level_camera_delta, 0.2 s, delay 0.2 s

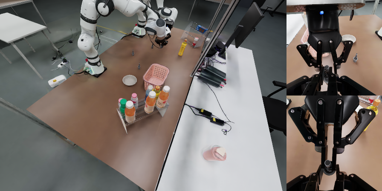R 246 625 1151, 23 81 53, 94 -4 -35, 32. L 252 587 1165, -33 58 -74, -89 6 44, 13. Camera 876, 6 81 59, 100 -7 0

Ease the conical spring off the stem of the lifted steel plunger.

R499505499505520514468 L501481500501495505487
